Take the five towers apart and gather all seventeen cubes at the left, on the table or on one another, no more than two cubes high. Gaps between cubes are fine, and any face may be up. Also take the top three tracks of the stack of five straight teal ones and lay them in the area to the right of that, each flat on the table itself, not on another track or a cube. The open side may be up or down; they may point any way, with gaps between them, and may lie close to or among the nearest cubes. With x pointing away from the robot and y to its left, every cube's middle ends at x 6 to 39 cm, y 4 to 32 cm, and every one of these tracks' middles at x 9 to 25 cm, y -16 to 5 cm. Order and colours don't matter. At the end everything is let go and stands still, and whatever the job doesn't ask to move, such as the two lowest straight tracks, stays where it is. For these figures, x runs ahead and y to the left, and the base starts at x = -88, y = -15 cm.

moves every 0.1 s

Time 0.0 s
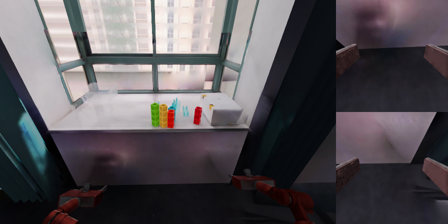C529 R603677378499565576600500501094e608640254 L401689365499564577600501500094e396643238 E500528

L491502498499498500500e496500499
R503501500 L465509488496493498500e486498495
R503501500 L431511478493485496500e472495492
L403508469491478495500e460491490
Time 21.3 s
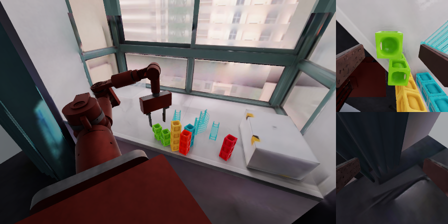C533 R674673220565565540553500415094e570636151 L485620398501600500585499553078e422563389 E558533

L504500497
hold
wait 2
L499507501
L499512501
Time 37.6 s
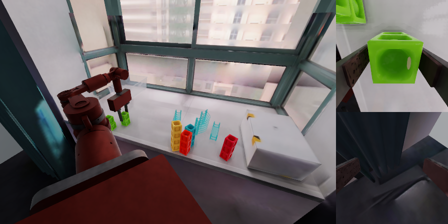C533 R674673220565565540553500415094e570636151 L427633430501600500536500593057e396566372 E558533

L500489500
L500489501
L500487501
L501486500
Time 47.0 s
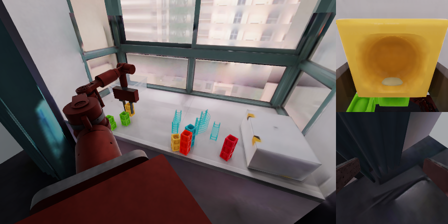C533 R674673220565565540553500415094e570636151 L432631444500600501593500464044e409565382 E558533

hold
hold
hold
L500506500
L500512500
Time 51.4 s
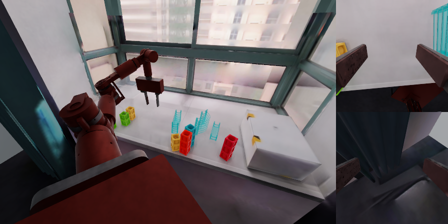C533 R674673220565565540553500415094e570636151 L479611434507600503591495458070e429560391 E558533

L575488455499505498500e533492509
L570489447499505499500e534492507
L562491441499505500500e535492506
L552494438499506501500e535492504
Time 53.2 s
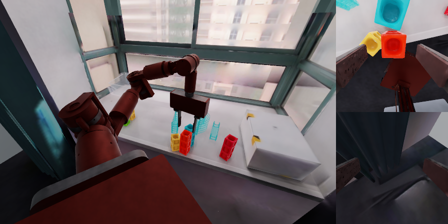C533 R674673220565565540553500415094e570636151 L522606372501600500583499445070e463553393 E558533

L501512500
L500514499500501500500
L500513499
L500513500
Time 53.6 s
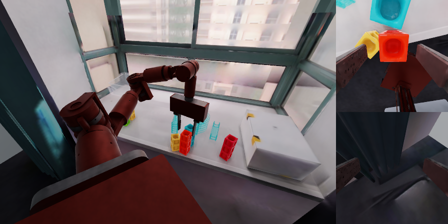C533 R674673220565565540553500415094e570636151 L522612371501600500583499444070e462555393 E558533

L500514500
L500515500
L500511500
L500507500500501500489
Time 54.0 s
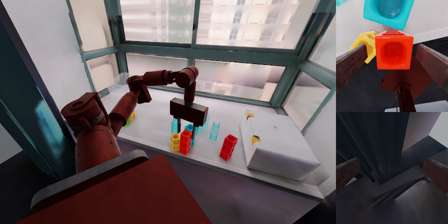C533 R674673220565565540553500415094e570636151 L522617372501600500583499444067e462558393 E558533

L500506500500501500489e502510500
L500504500500500500470e502509500
L500502500499500501474
L500501500500500500488
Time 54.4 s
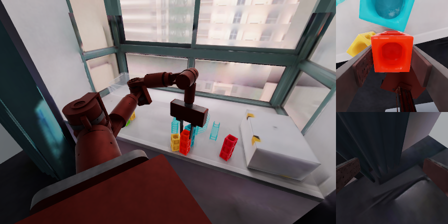C533 R674673220565565540553500415094e570636151 L522618372501600500582499443044e462560393 E558533

L500500500500500500491
L500500500500500500491
L500500500500500500491
L500496498
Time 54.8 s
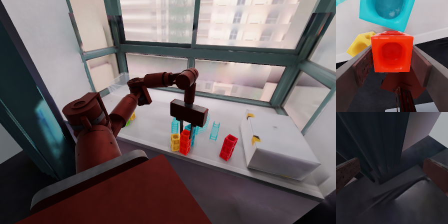C533 R674673220565565540553500415094e570636151 L522618372501600500583499444044e462560393 E558533

L500492496
L501489498
L501486500
L500485500
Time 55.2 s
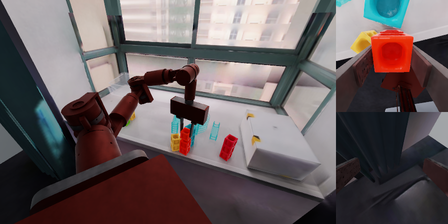C533 R674673220565565540553500415094e570636151 L522613371501600500582500443044e463557393 E558533

L500486500
L500486500
L500485500
L500485500
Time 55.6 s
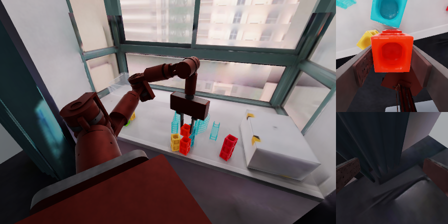C533 R674673220565565540553500415094e570636151 L522607371501600500582500443044e464555393 E558533

L501486500e506498499
L501486500e506498499
L500486500
L500485500
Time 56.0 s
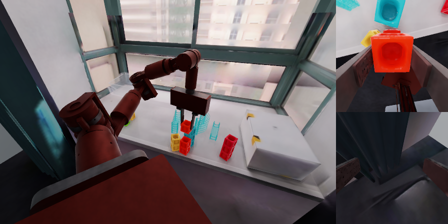C533 R674673220565565540553500415094e570636151 L522601371501600500582500443044e466553393 E558533

L500485500
L500492500
L500498500
hold
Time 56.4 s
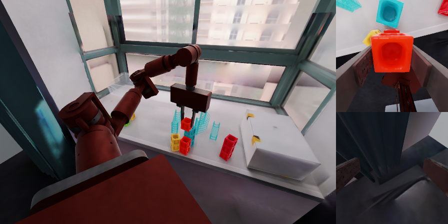C533 R674673220565565540553500415094e570636151 L522599371501600500582499443044e466551393 E558533

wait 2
L498501503500498500490e497501501
L492503511499493499490e487504503
L482507522499486499490e472508505
L472511532499479499490e460511505
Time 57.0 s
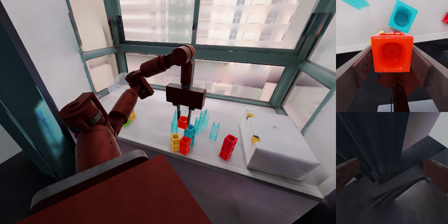C533 R674673220565565540553500415094e570636151 L517600377502600499590498457044e458553393 E558533

L461515539498474499490e448514503
L451518542498470499490e439517498
L441520542499467499490e433517492
L432522539499465500490e429517485
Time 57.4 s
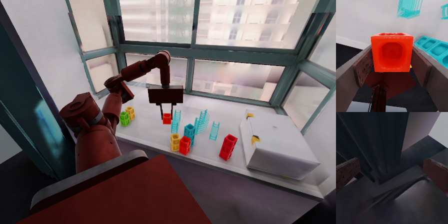C533 R674673220565565540553500415094e570636151 L495608395504600498600496501044e433560392 E558533

L426522533499464500490e429516477
L423522526499464501490e432514471
L422521519500466502490e438512466
L426517512500468501490e445510463
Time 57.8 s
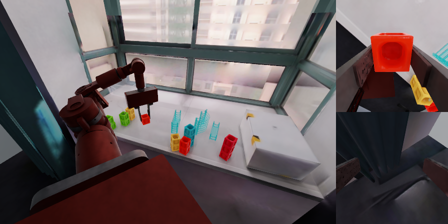C533 R674673220565565540553500415094e570636151 L463617405503600499587498550044e406565380 E558533

L433514505500472502490e454506464
L443512500500477503490e464504468
L457509498501483502490e474503474
L475505498501490501490e485502484
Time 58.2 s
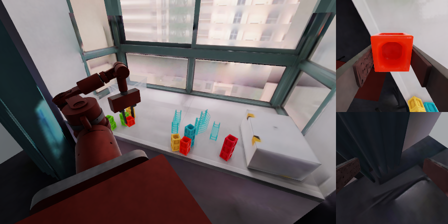C533 R674673220565565540553500415094e570636151 L442621405501600500568499574044e393567368 E558533

L491502499500497500490e494501494
hold
hold
hold
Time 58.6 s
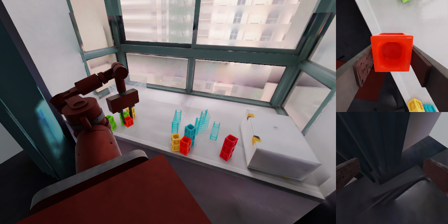C533 R674673220565565540553500415094e570636151 L441621405500600500567499574044e391567366 E558533

hold
L490508506499493499490e496500495
L465526519499479499490e486500483
L440539526500469500490e480499474
L443533519501475502490e484499478
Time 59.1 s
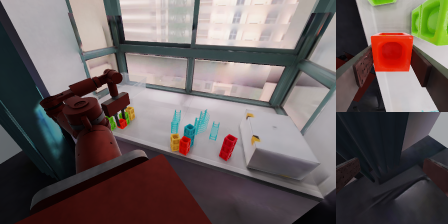C533 R674673220565565540553500415094e570636151 L425632413501600500541499591044e386567361 E558533

L472515507500489501490e493499490
L494503501
hold
hold
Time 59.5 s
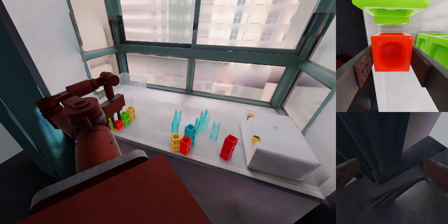C533 R674673220565565540553500415094e570636151 L420635414500600500536500593044e385567358 E558533

hold
L500506500
L500512500
L500511500
L500508500
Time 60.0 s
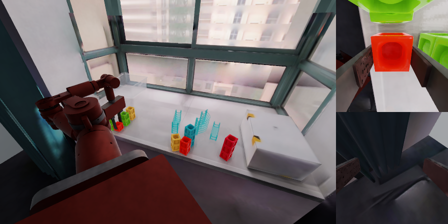C533 R674673220565565540553500415094e570636151 L421638414501600500536500593044e384567358 E558533

L500507500
L500504500500500500514
L500501500500500500513
L500500500500500500506
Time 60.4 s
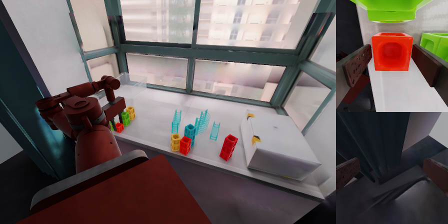C533 R674673220565565540553500415094e570636151 L421640414501600500536500593057e384567358 E558533

hold
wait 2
L500494500
L500488500
L500486500
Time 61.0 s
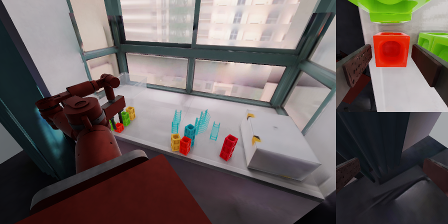C533 R674673220565565540553500415094e570636151 L421637414501600501536499593057e384567358 E558533

L500486500
L500489500
L500489500
L500488500
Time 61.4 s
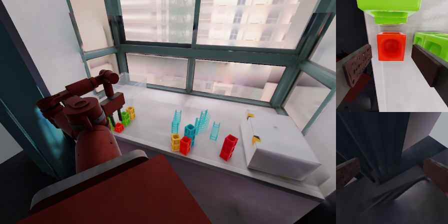C533 R674673220565565540553500415094e570636151 L420632414501600501536499593057e385567359 E558533

L500486500
L500486500
L501490500
L500490500500500500513
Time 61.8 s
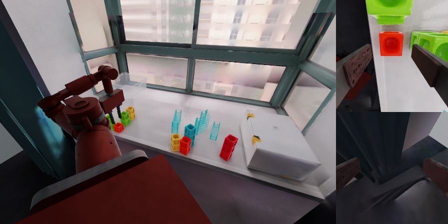C533 R674673220565565540553500415094e570636151 L420626414501600501536499593061e386567360 E558533

L500487500500500500513
L500486500500500500505
L500486500
L500490500
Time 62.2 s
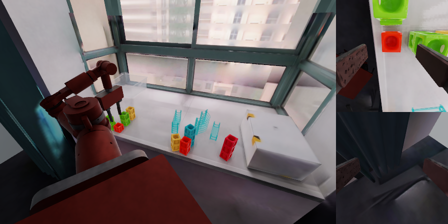C533 R674673220565565540553500415094e570636151 L420621414501600501536499593069e387567361 E558533

L501496500
hold
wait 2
L504500501500502500500e502500502
L517500505500508500500e508500510
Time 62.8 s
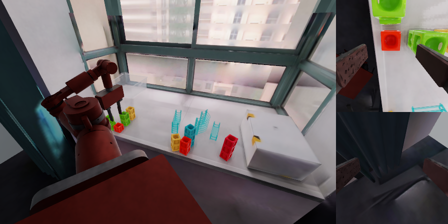C533 R674673220565565540553500415094e570636151 L422620415500600500539499592069e388567363 E558533

L535498508500517499500e516500520
L552496509500524498500e525499528
L566495508500530497500e533498534
L577493505500536497500e542496538
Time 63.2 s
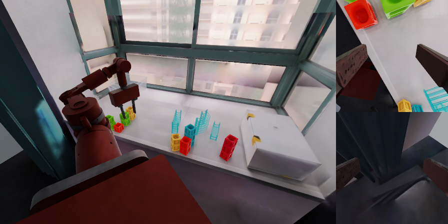C533 R674673220565565540553500415094e570636151 L445618418503600499571498571069e400566375 E558533

L585490499500541498500e551493539
L590487492500543498500e558490537
L593484485501545498500e563489533
L590486475501546499500e567489527
